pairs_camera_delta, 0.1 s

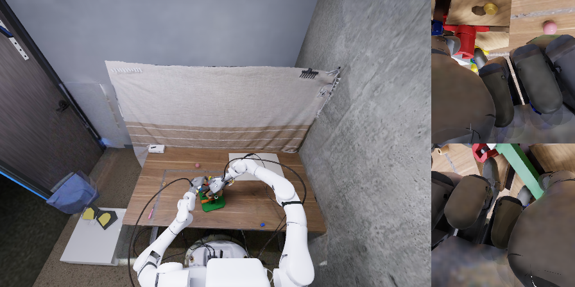R -7 335 1205, -9 57 82, 97 -13 20, 11, tips -11 -157 231, -8 -172 231, 4 -138 136, 28 -137 128, 36 -151 114. L -52 289 1237, 44 43 79, -34 -73 59, 16, tips -51 155 218, -50 180 220, -24 140 124, -1 144 121, 16 150 113. Camera 1317, 1 -67 -74

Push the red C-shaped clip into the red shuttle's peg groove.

R: position x=-1 y=+0 z=-1 rotation rx=-0.1 ry=-0.1 rz=+0.0 grip=-11 thumb thumb_x=+0 thumb_y=+0 thumb_z=+0 index index_x=+0 index_y=+0 index_z=+0 middle middle_x=+0 middle_y=+0 middle_z=+0 ring ring_x=+0 ring_y=+0 ring_z=+0 little little_x=+0 little_y=+0 little_z=+0 | L: position x=+3 y=+1 z=+1 rotation rx=-0.3 ry=+0.2 rz=+0.1 grip=-16
